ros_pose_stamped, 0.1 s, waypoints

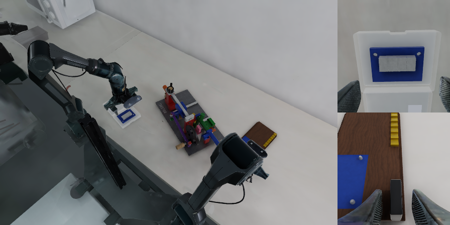R 379 -363 31, 79 -7 -61, -8 -100 1, 33. L 175 217 75, 0 0 -100, -99 11 0, 84. Camera -153 -356 907, 44 39 -81, 67 -75 0
right_pose: {position: {x: 0.3792, y: -0.3626, z: 0.0310}, orientation: {x: 0.897, y: -0.035, z: 0.439, w: 0.021}}
right_gripper: {position: 0.0327}
left_pose: {position: {x: 0.1755, y: 0.2173, z: 0.0751}, orientation: {x: -0.668, y: 0.744, z: 0.001, w: 0.002}}
left_gripper: {position: 0.0840}

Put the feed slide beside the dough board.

right_pose: {position: {x: 0.3862, y: -0.3626, z: 0.0264}, orientation: {x: 0.896, y: -0.039, z: 0.441, w: 0.022}}
right_gripper: {position: 0.0336}
left_pose: {position: {x: 0.1756, y: 0.2167, z: 0.0754}, orientation: {x: -0.668, y: 0.744, z: 0.002, w: 0.001}}
left_gripper: {position: 0.0853}
